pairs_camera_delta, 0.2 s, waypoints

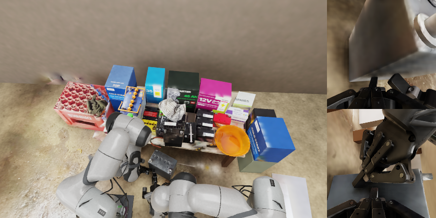R -74 453 1361, -14 -72 68, 11 -70 -71, 0. L -97 457 1391, 68 24 70, 69 13 -71, 0. Camera 1490, -1 -55 -83

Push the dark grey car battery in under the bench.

R: position x=+18 y=-23 z=+14 rotation rx=+0.5 ry=+0.9 rz=+2.6 grip=-1 | L: position x=+7 y=-31 z=+8 rotation rx=+2.5 ry=-0.6 rz=-3.4
